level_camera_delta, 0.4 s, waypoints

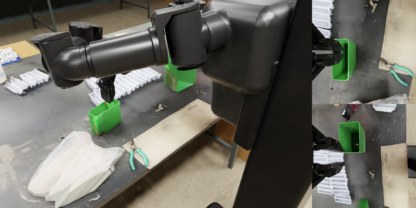R 86 439 1157, -13 99 1, -75 -9 -65, 30. L -199 602 876, 0 100 0, -60 0 -80, 7. Camera 740, 0 58 81, 100 0 0

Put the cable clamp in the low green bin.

R500500500500500500501 L488550483499500500493
